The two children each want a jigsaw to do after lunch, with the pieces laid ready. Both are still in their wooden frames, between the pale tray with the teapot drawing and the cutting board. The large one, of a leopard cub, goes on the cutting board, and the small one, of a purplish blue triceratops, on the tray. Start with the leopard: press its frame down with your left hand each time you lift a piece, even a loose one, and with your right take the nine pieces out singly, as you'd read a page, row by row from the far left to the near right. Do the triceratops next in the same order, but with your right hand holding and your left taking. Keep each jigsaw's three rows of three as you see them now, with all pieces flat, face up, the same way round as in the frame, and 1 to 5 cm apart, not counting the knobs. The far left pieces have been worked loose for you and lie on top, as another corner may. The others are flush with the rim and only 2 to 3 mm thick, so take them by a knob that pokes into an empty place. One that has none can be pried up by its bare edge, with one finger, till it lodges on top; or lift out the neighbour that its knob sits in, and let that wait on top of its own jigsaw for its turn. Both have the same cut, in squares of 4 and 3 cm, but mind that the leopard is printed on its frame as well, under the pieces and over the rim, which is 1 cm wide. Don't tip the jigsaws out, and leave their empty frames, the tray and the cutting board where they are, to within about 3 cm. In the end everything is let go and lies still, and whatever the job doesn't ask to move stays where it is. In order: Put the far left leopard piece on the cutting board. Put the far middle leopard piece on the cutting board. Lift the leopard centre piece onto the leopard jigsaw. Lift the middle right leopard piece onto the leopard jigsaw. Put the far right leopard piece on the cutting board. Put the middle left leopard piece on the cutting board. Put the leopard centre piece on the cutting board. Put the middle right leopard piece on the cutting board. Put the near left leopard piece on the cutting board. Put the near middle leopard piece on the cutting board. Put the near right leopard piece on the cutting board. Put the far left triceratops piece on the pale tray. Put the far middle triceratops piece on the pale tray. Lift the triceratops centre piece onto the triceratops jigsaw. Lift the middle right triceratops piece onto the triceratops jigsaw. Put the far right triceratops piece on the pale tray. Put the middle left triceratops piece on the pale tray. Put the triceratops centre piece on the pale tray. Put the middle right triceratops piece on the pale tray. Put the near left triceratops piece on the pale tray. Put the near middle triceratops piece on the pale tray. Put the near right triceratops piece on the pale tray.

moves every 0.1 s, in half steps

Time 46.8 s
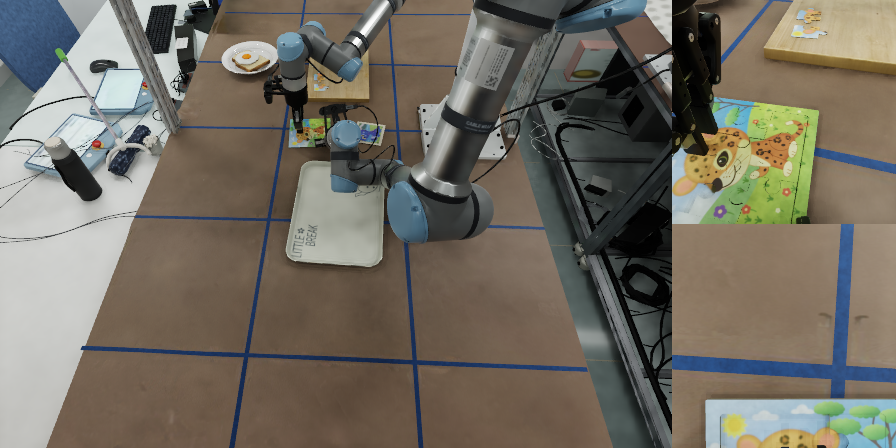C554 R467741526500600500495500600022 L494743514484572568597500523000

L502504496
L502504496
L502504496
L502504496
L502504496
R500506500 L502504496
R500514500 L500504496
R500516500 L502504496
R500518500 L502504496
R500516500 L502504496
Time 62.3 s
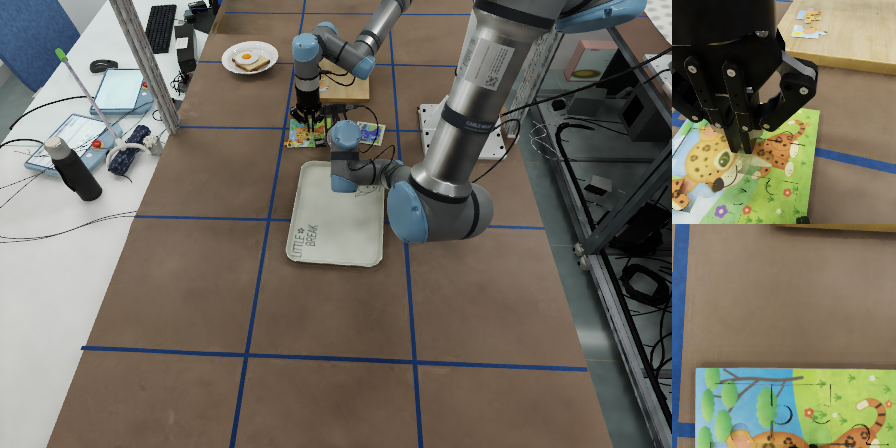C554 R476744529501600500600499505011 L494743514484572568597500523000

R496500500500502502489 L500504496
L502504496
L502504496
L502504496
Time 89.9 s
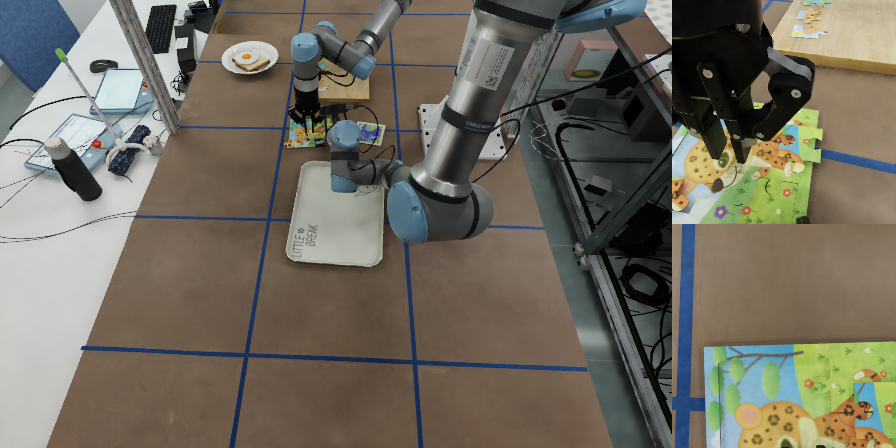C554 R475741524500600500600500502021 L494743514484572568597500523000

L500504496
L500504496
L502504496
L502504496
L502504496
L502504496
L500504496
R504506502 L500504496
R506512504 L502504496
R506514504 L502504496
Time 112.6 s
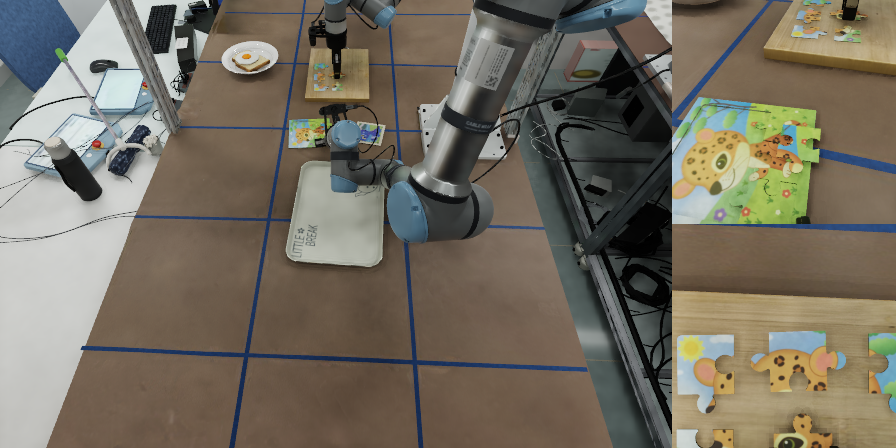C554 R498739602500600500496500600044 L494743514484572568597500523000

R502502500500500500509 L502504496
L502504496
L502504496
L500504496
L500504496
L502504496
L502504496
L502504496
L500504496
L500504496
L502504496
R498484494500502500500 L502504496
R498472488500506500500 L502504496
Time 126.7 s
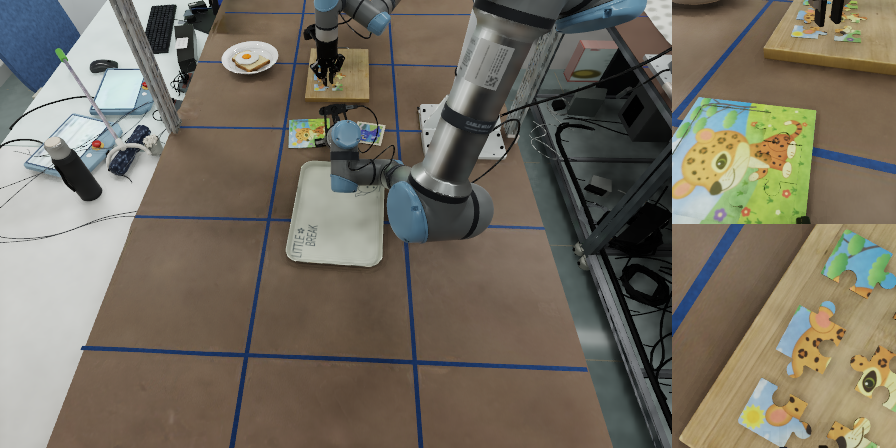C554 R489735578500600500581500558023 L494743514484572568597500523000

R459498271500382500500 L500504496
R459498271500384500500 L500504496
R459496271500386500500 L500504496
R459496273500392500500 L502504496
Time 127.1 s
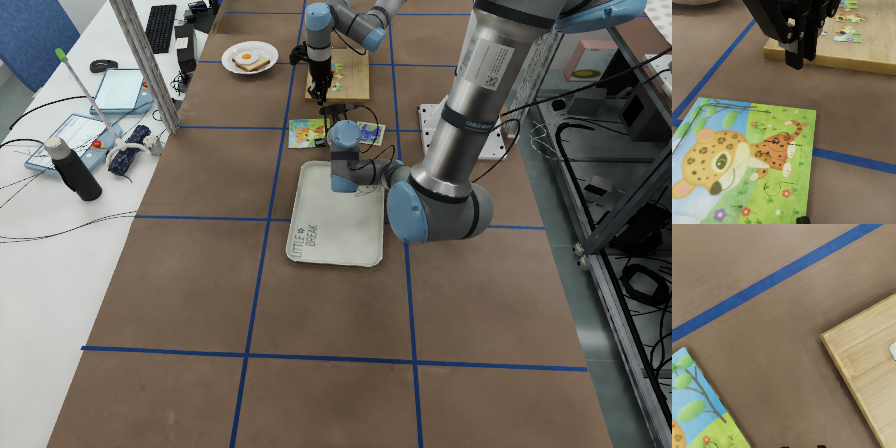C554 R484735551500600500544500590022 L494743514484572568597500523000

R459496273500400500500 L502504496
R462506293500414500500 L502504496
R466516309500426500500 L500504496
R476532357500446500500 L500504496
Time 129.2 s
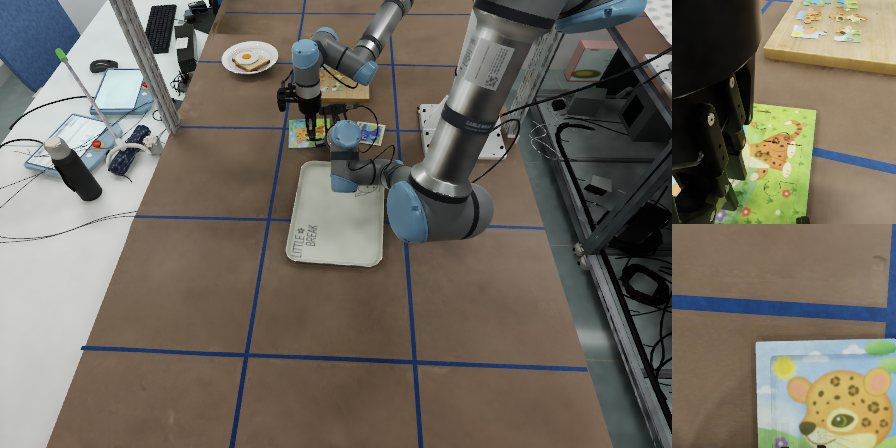C554 R478742516500600500495500600022 L494743514484572568597500523000

R496518498 L502504496
R498514496 L502504496
R500510498 L502504496
R500508498 L500504496
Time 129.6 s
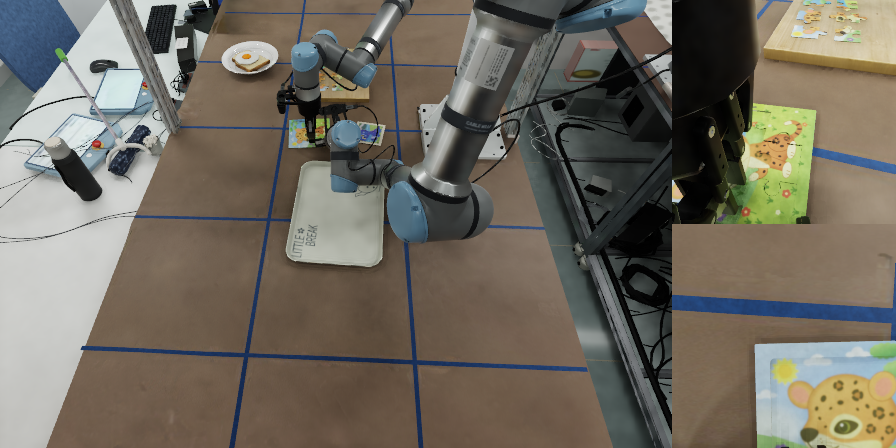C554 R477743516500600500495500600022 L494743514484572568597500523000

R500504498 L500504496
L500504496
L502504496
L502504496
L502504496
L500504496
L500504496
L502504496
L500504496
L500504496
L500504496
L502504496
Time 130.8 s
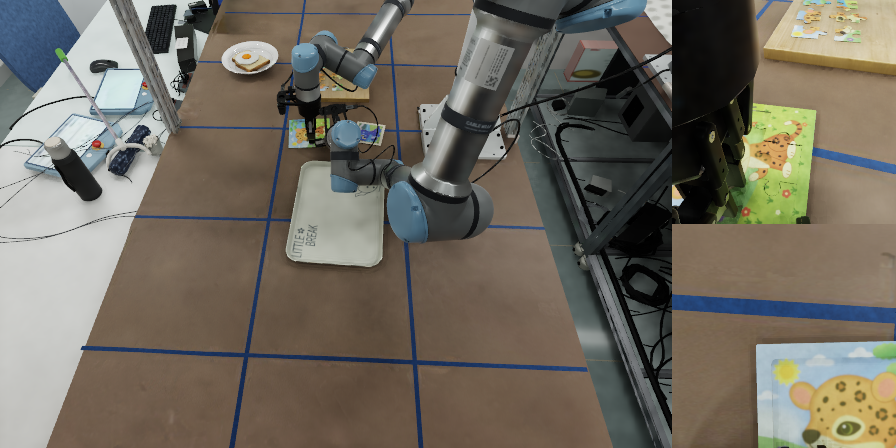C554 R477744516500600500495500600022 L494743514484572568597500523000

R500500500500498500478 L502504496
R500500500500498500478 L502504496
R500500500500498500478 L500504496
L500504496
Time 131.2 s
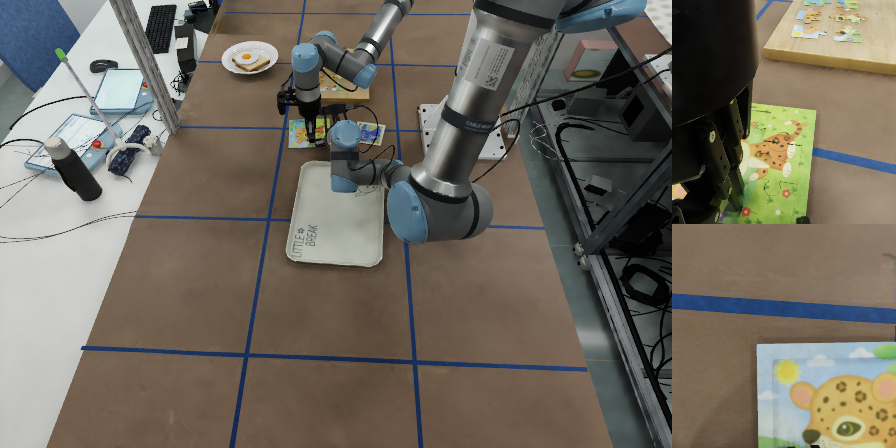C554 R477744516500600500494500600012 L494743514484572568597500523000

R500500500500500500486 L502504496
R500500500500500500489 L502504496
R500500500500500500489 L502504496
R500500500500500500489 L500504496
L500504496
L502504496
L502504496
L502504496
L500504496
L500504496
R500494500 L502504496
R500486500 L500504496
R500480500 L502504496
R498474500 L500504496
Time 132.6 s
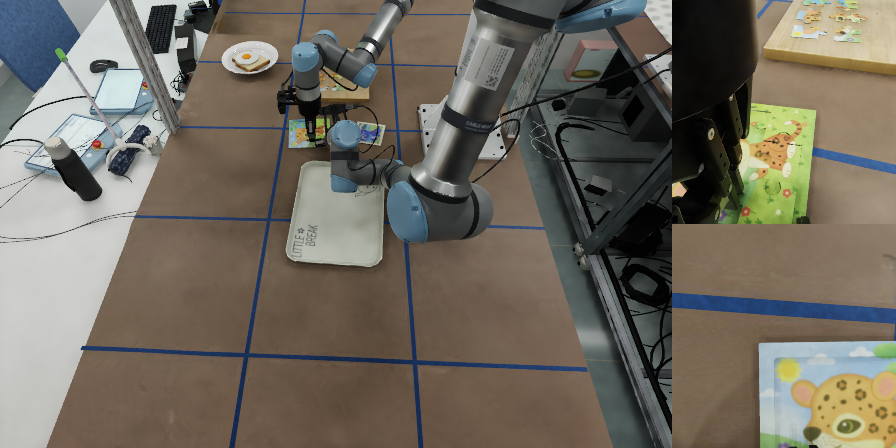C554 R478742515500600500494500600011 L494743514484572568597500523000

R498478502 L500504496
R496486504 L500504496
R498492504 L502504496
R498496504 L502504496
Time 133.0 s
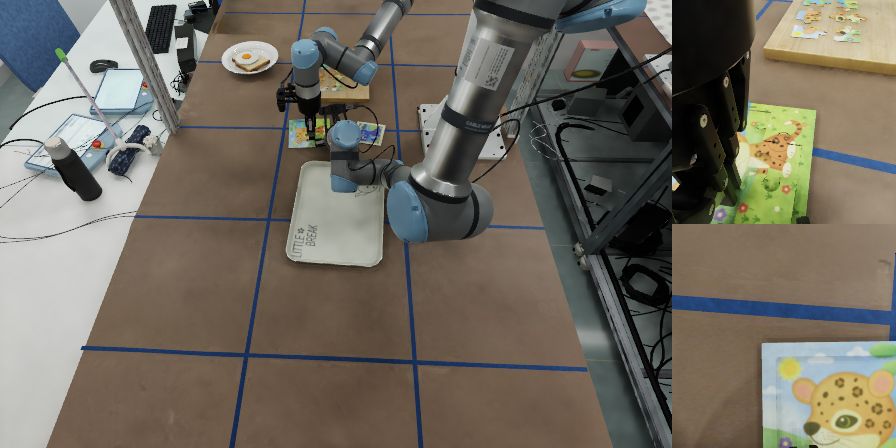C554 R477740515500600500494500600011 L494743514484572568597500523000

R498498504 L502504496
L500504496
L500504496
L500504496
L500504496
L500504496
L500504496
L502504496
L502504496
R500480500 L502504496
R500460500 L500504496
R513440528 L500504496
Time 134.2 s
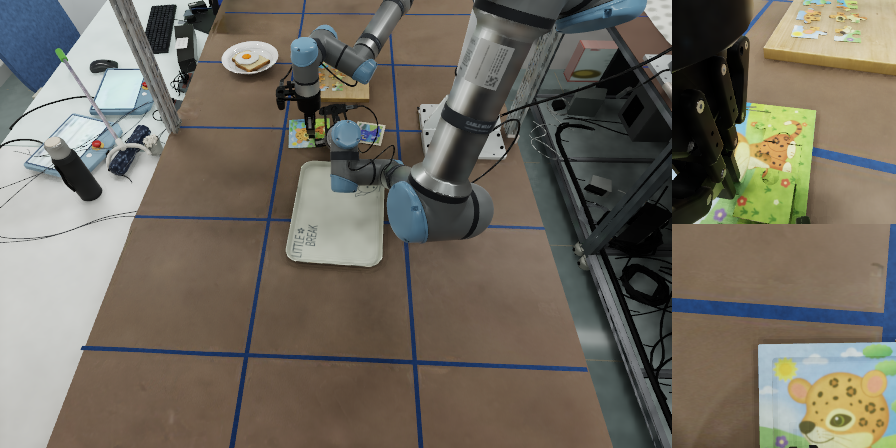C554 R477738516500600500494500600011 L494743514484572568597500523000

R526428553 L502504496
R547440607 L500504496
R567456652 L500504496
R582472688500502500490 L500504496
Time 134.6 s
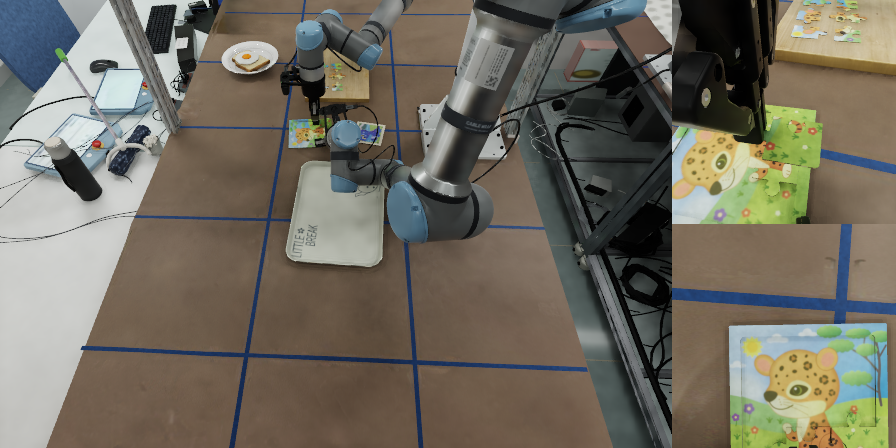C554 R482732527500600500494500600011 L494743514484572568597500523000

R593484709 L500504496
R597490719 L500504496
R599492725 L502504496
R599496723 L502504496
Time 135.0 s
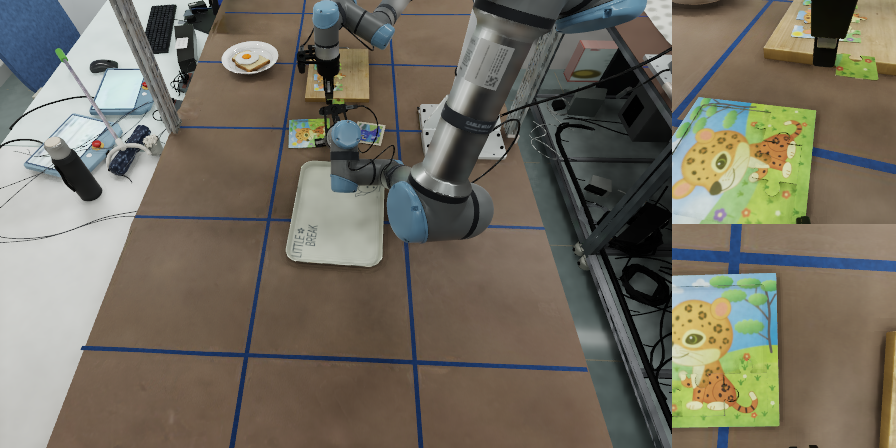C554 R493731553500600500495500600011 L494743514484572568597500523000

R599500723 L502504496
R588518697500502500490 L500504496
R577534672 L500504496
R556544620 L502504496
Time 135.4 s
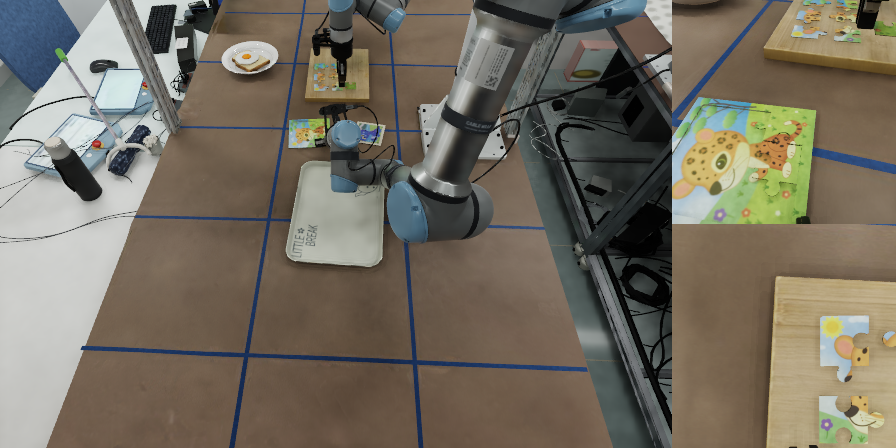C554 R503732578500600500496500600011 L494743514484572568597500523000

R538550577 L500504496
R523542541 L500504496
R513532520 L500504496
R508522510 L500504496
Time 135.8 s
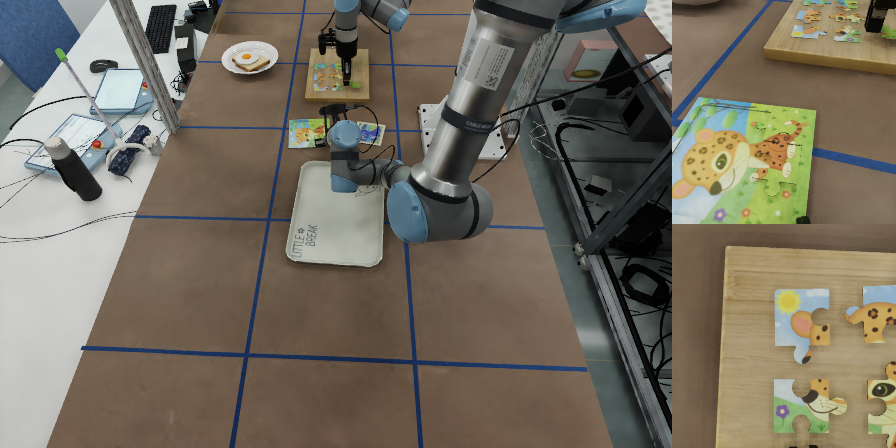C554 R507737585500600500496500600011 L494743514484572568597500523000

R504516504 L502504496
R504510500500500500514 L502504496
R502506498500500500510 L502504496
R502504498500500500510 L500504496
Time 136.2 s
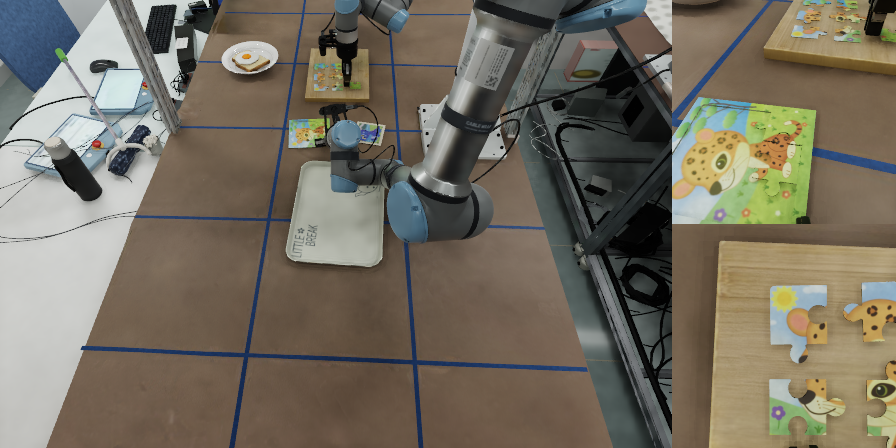C554 R507738585500600500496500600011 L494743514484572568597500523000

R502502498500500500510 L500504496
R502502498500500500509 L500504496
L500504496
L502504496
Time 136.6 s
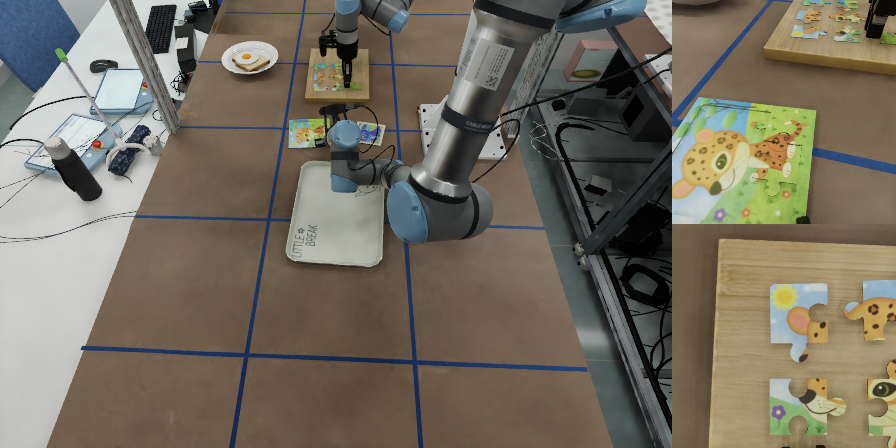C554 R507739585500600500496500600020 L494743514484572568597500523000

L500504496
L502504496
L500504496
L500504496
L500504496
L502504496
L502504496
L502504496
L500504496
L500504496
L500504496
L500504496
L500504496
L502504496
L502504496
L502504496
L500504496
L500504496
L500504496
R498486494500504500500 L500504496
R498472488500506500500 L502504496
R487468454500524500500 L502504496
R476468425500542500500 L500504496
R462478383500568500500 L500504496
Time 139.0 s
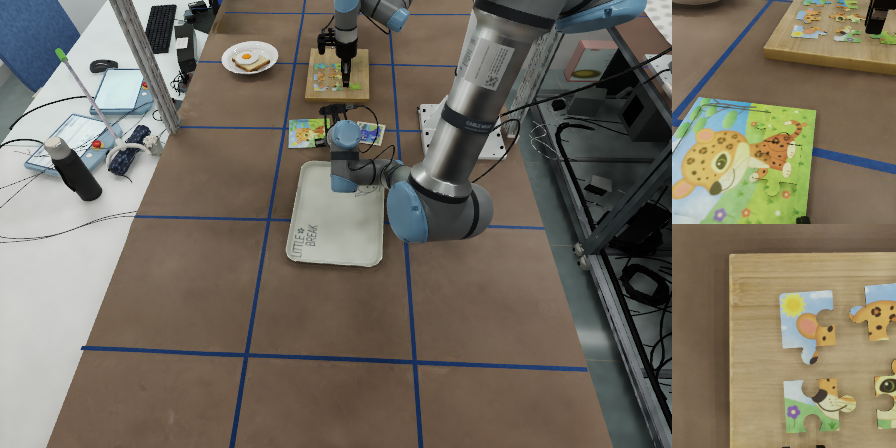C554 R506735581500600500504500600020 L494743514484572568597500523000

R451488351500590500500 L500504496
R443494326500612500500 L500504496
R440498310500626500500 L500504496
R438500300500638500500 L502504496
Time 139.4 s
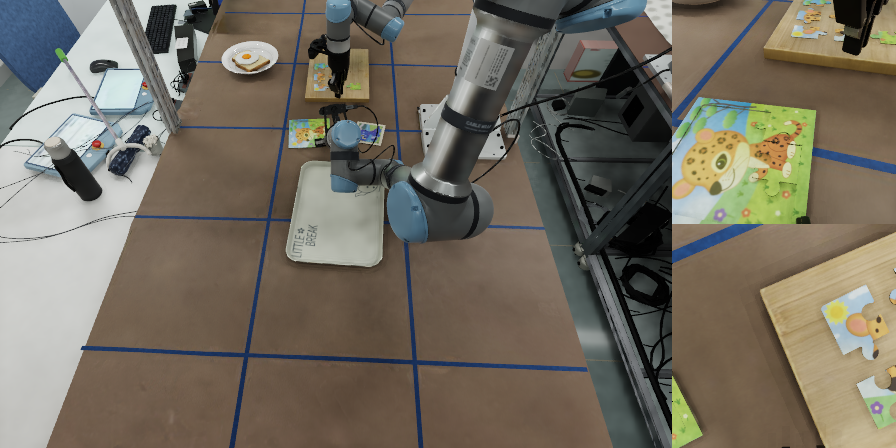C554 R499734561500600500546500589020 L494743514484572568597500523000

R436500294500644500500 L502504496
R436502294500642500500 L502504496
R438502296500638500500 L500504496
R444512314500622500500 L500504496
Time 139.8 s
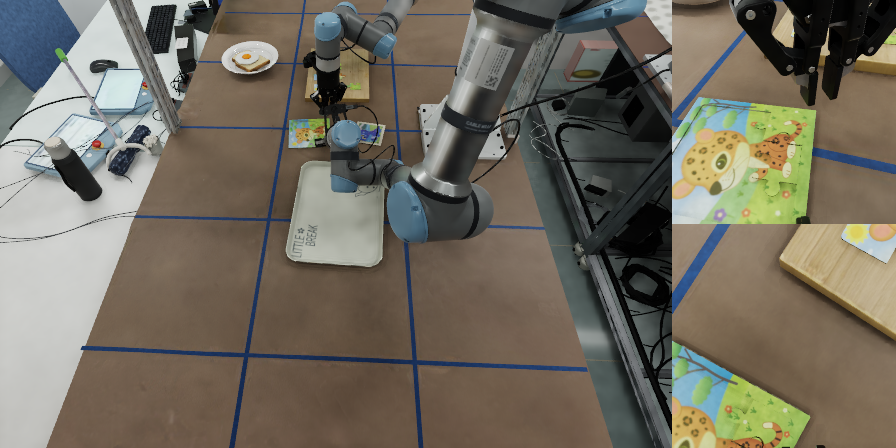C554 R491735537500600501588500548020 L494743514484572568597500523000

R449522332498606500500 L500504496
R464536375498580500500 L500504496
R475546413500556500500 L500504496
R488540448500534500500 L502504496
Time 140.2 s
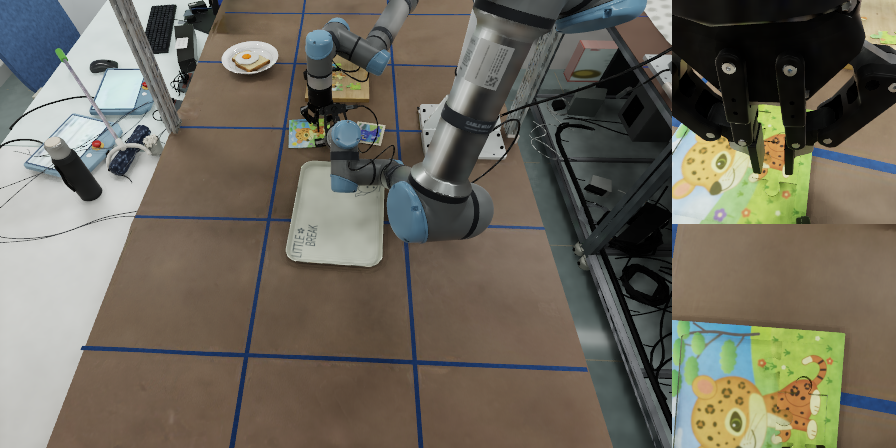C554 R485738521500600500599500513020 L494743514484572568597500523000

R495530470500518500500 L502504496
R499518484500510500500 L500504496
R502510492 L500504496
R502506494 L500504496
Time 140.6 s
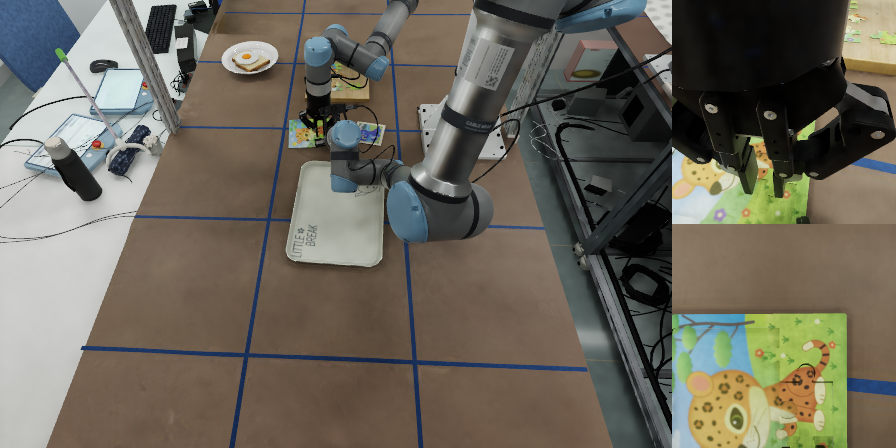C554 R485741519500600500600500507020 L494743514484572568597500523000

R504504496 L500504496
R504502496 L502504496
L502504496
L500504496
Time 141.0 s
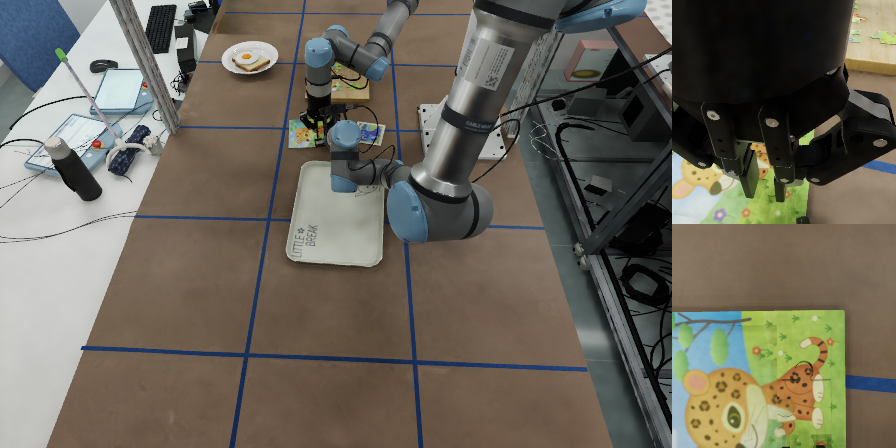C554 R485741518500600500600500506020 L494743514484572568597500523000

L500504496
L500504496
L500504496
L500504496
R500506504 L502504496
R502514506 L502504496
R502516506 L502504496
R502518506 L500504496
R502518508 L500504496
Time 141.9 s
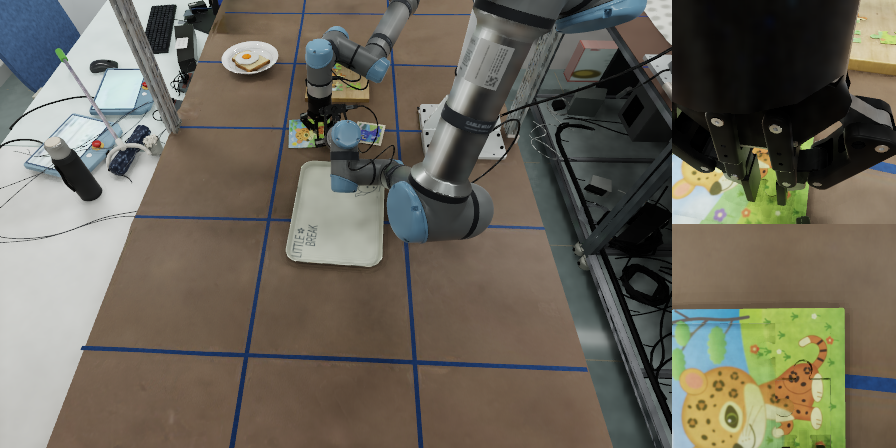C554 R485742518500600500600500507020 L494743514484572568597500523000

R502516506 L500504496
R500512506 L500504496
R500510504 L500504496
R500508504 L502504496
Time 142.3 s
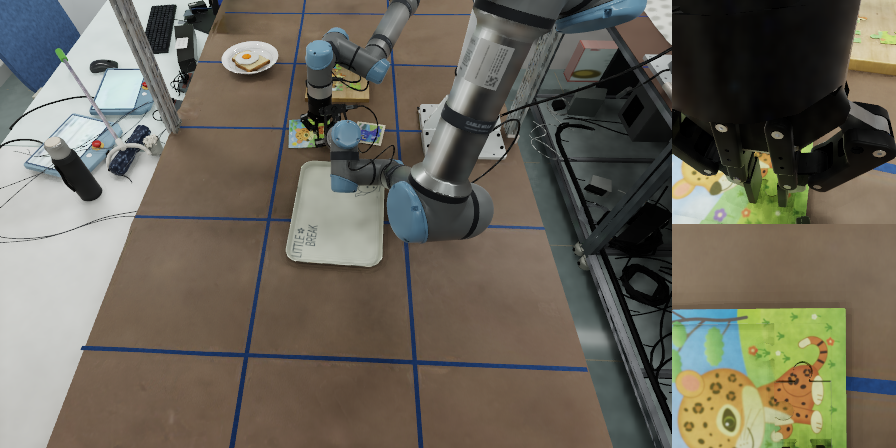C554 R486743518500600500600500507020 L494743514484572568597500523000

R500506504 L502504496
R500504504 L502504496
R500502504 L500504496
L500504496
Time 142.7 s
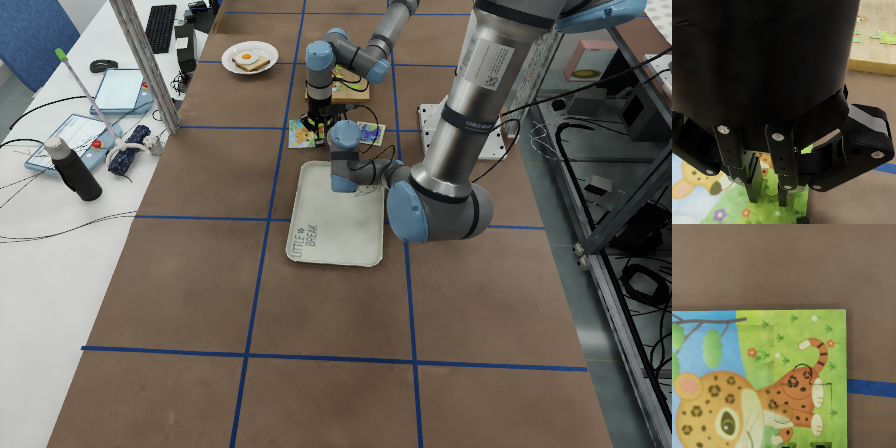C554 R486744518500600500600500507020 L494743514484572568597500523000

L500504496
L500504496
L500504496
L502504496
L502504496
L502504496
L500504496
L500504496
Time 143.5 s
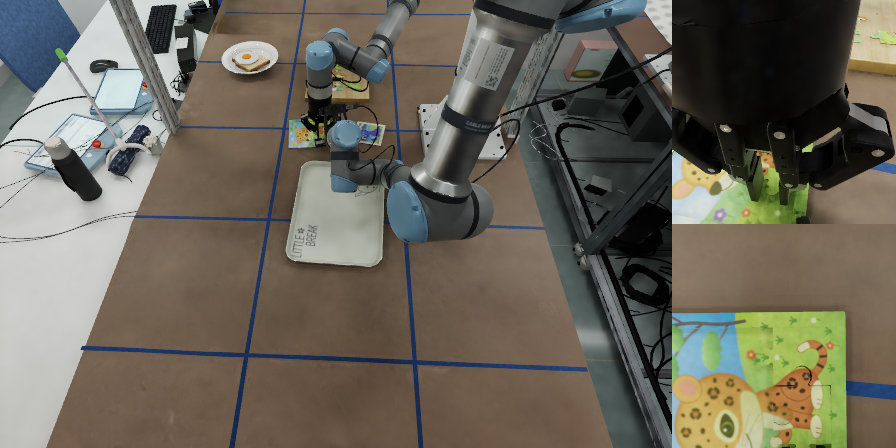C554 R486744519500600500600500507020 L494743514484572568597500523000

R500500498500500500479 L500504496
R500500500500500500479 L500504496
R500500498500500500479 L502504496
L502504496
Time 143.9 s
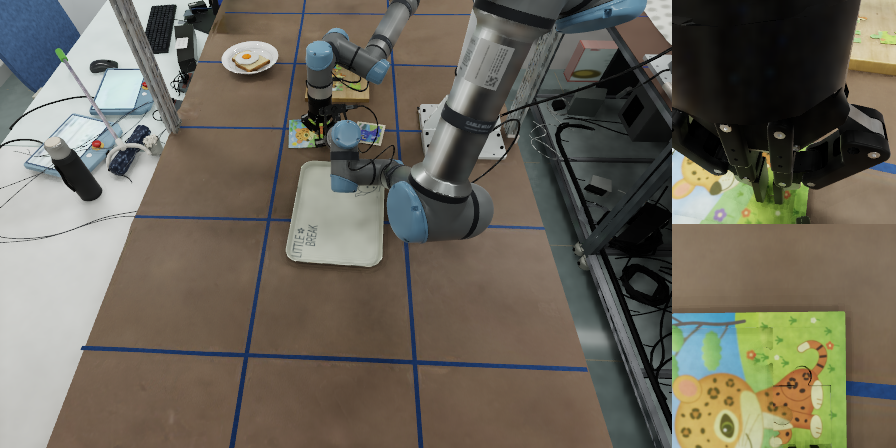C554 R486744519500600500600500507011 L494743514484572568597500523000

R500500500500500500488 L500504496
R500500500500500500489 L500504496
R500500500500500500489 L500504496
R500500500500500500489 L500504496
L502504496
L500504496
L502504496
L500504496
L500504496
L500504496
R500494498 L500504496
R500486498 L502504496
R500480498 L502504496
R500472498 L502504496
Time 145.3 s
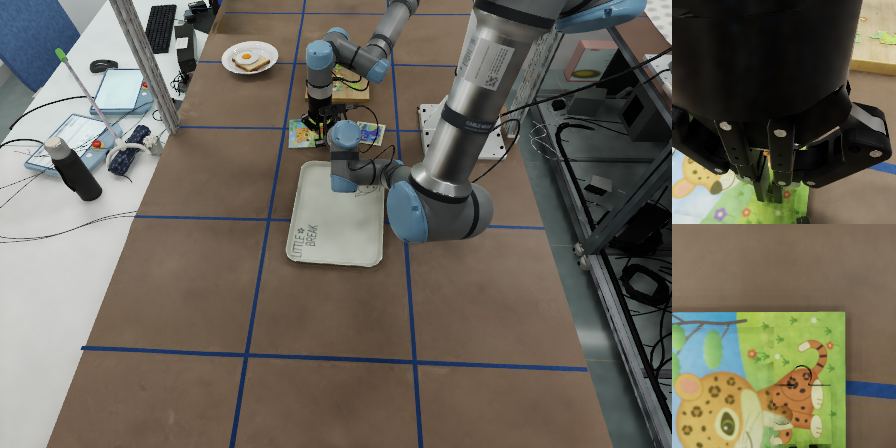C554 R486743519500600501600500506011 L494743514484572568597500523000

R500476498 L500504496
R498482500 L500504496
R498490502 L500504496
R498494502 L500504496
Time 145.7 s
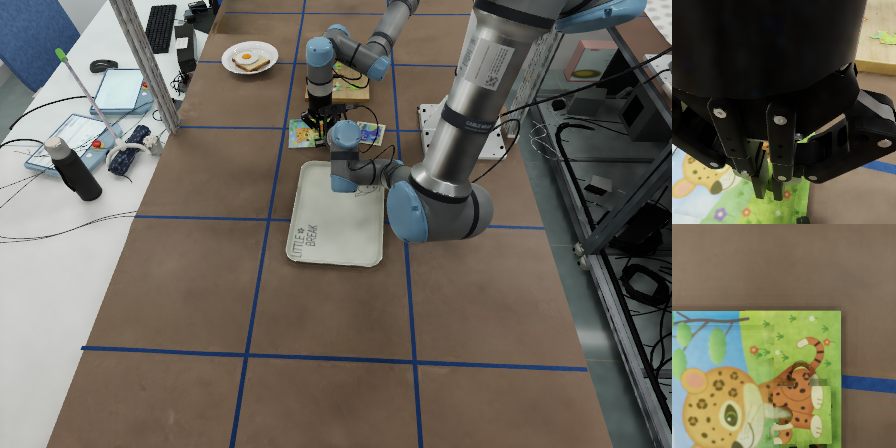C554 R486740518500600500600500507011 L494743514484572568597500523000

L500504496
L500504496
R498502504 L500504496
R500504502 L500504496
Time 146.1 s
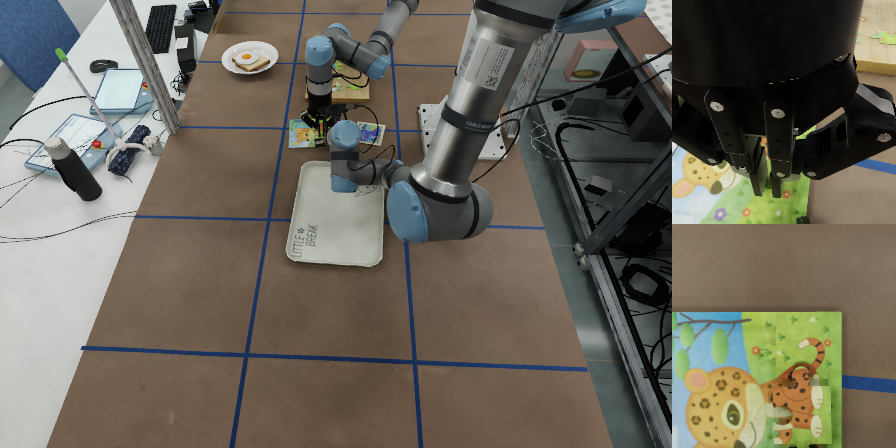C554 R486740518500600500600500507011 L494743514484572568597500523000

L500504496
L500504496
L500504496
L500504496
L500504496
L500504496
L500504496
L500504496
L500504496
R504484508 L500504496
R508468516 L500504496
R522460555 L500504496
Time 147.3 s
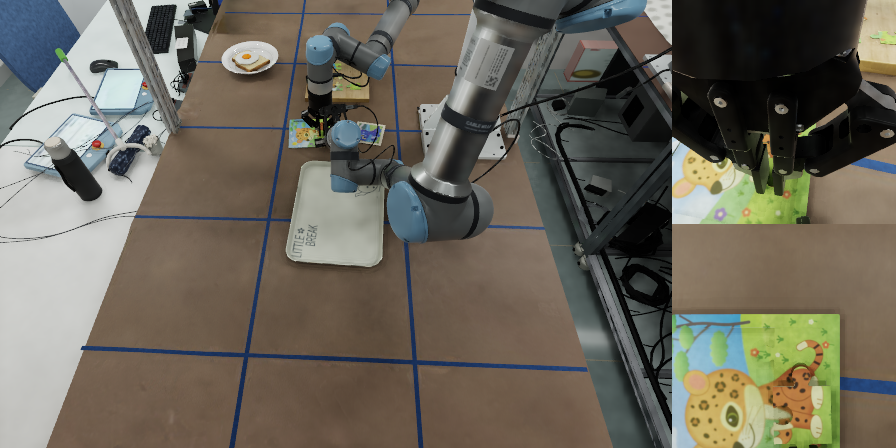C554 R486739519500600500600500507011 L494743514484572568597500523000

R535458593 L500504496
R550468640 L500504496
R564476678 L500504496
R574486702500502500490 L500504496
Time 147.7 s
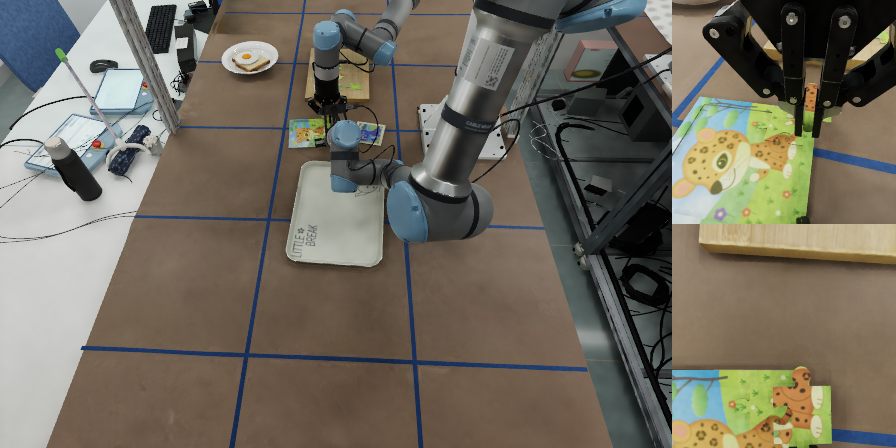C554 R492735534500600500600500507011 L494743514484572568597500523000

R581490718 L500504496
R583492726 L500504496
R585492727500504500490 L500504496
R585492727 L500504496
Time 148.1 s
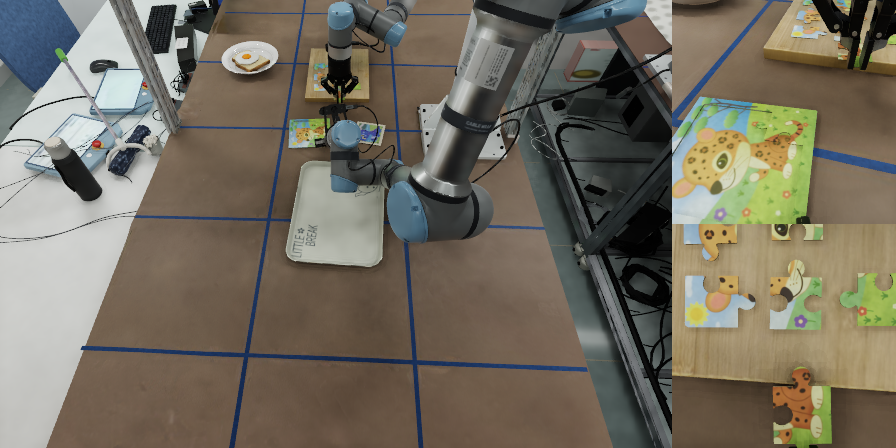C554 R502735560500600501600500506011 L494743514484572568597500523000

R585492723 L500504496
R576498702 L500504496
R568502680 L500504496
R550512634500502500493 L500504496
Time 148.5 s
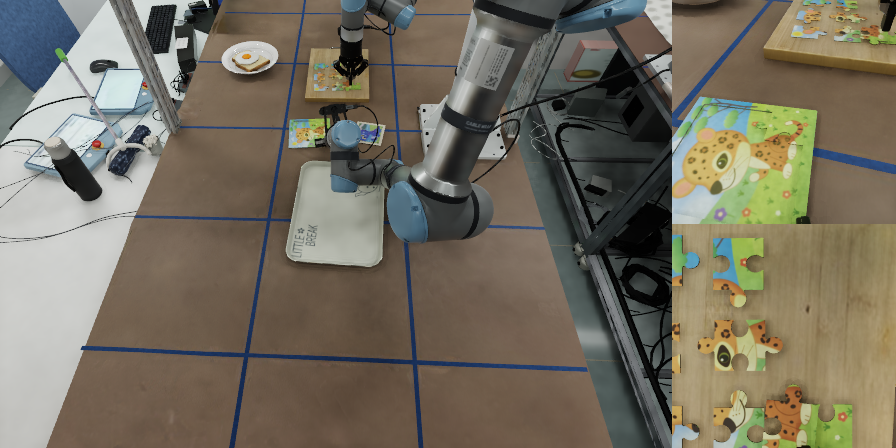C554 R511735585500600501600500505000 L494743514484572568597500523000

R535522593 L500504496
R522522555 L500504496
R500500500 L500504496
R500500500 L500504496
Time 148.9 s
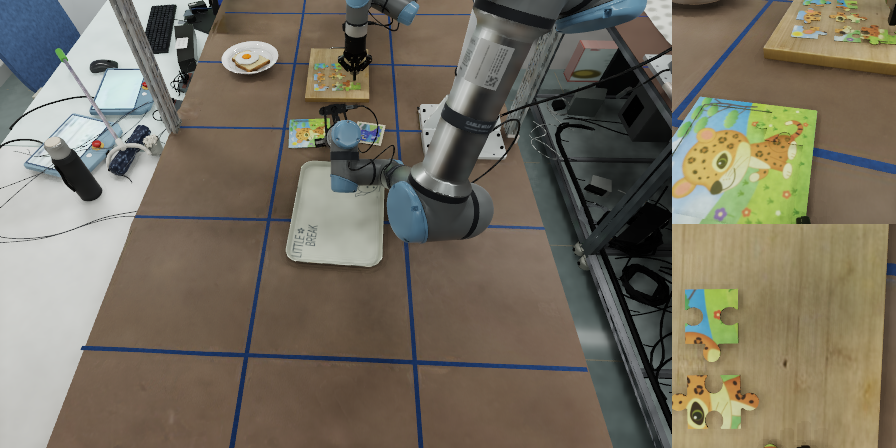C554 R515737593500600500600500504000 L494743514484572568597500523000

R498496494 L500504496
L500504496
L500504496
L500504496
L500504496
L500504496
L500504496
L500504496
R496482498 L500504496
R494464494500504500500 L500504496
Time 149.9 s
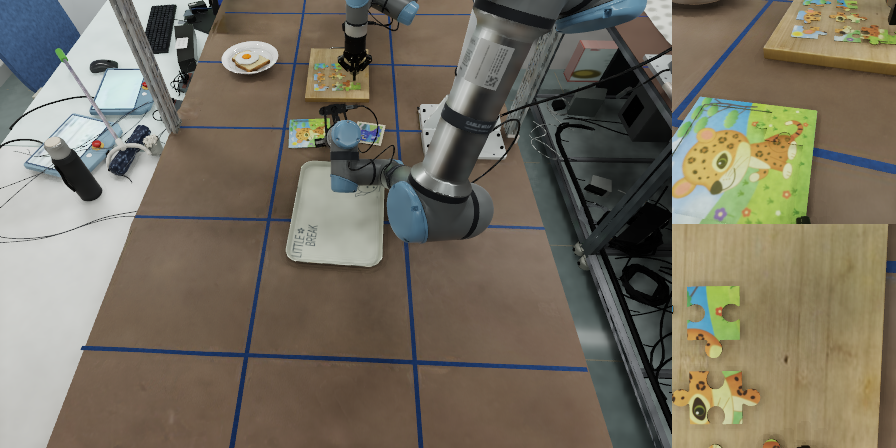C554 R514736592500600501600500504000 L494743514484572568597500523000

R475454469500510500540 L500504496
R456450443500516500540 L500504496
R452472435498518500540 L500504496
R452494437498516500540 L500504496
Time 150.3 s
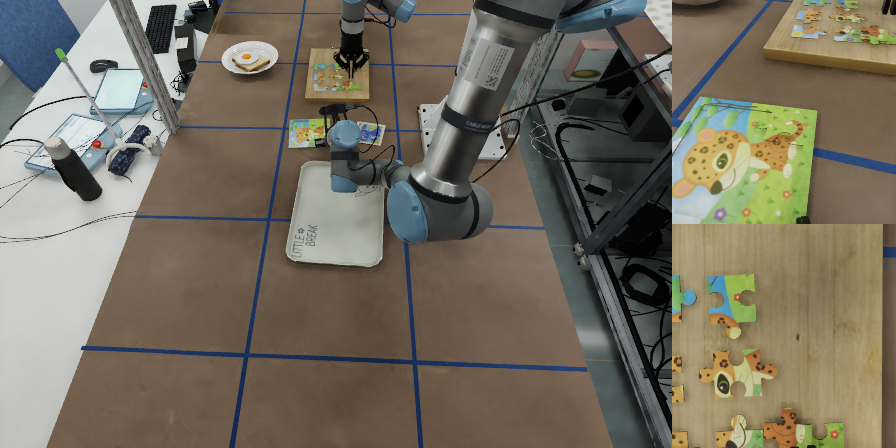C554 R510731587500600500600500499016 L494743514484572568597500523000

R465506455500512500540 L500504496
R477510473500508500528 L500504496
R488508484500504500513 L500504496
R494506492500502500512 L500504496
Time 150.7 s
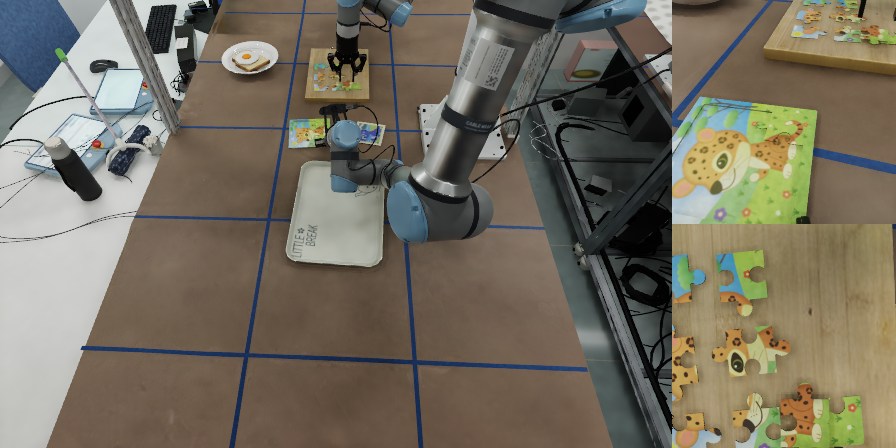C554 R507732583500600500600500495047 L494743514484572568597500523000

R498504496500502500508 L500504496
L500504496
L500504496
L500504496
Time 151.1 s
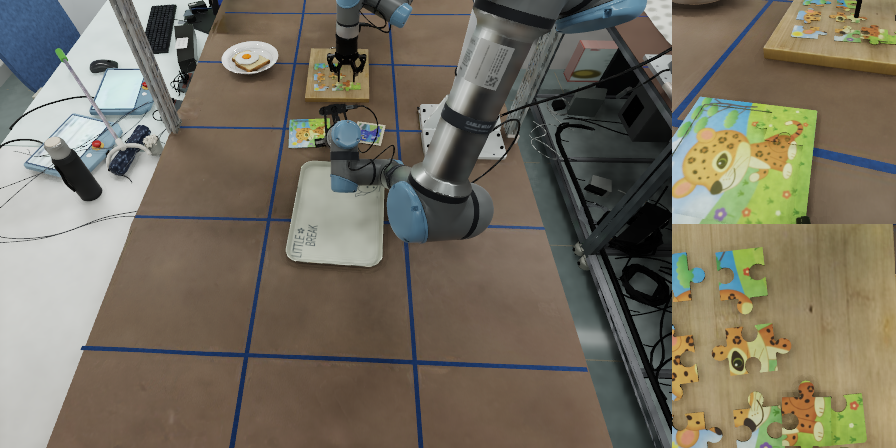C554 R507732582500600500600500494052 L494743514484572568597500523000

L500504496
L502504496
L500504496
L500504496
L500504496
R506506516 L500504496
R511514530 L500504496
R511530532 L500504496
R511542528 L500504496
